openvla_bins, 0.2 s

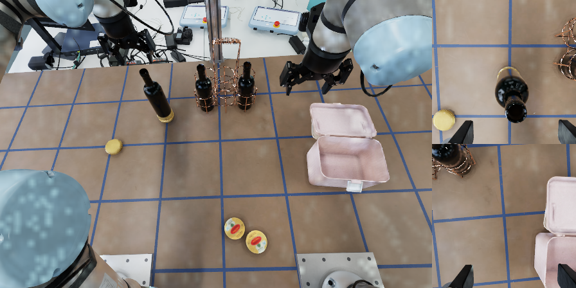R 238 -138 536, 11 35 93, 99 0 -11, 88. L -251 -260 643, 5 41 91, 100 -5 -3, 88. Camera 789, -5 -41 -91

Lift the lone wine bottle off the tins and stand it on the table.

128 128 128 128 128 128 255 128 129 129 128 128 128 255
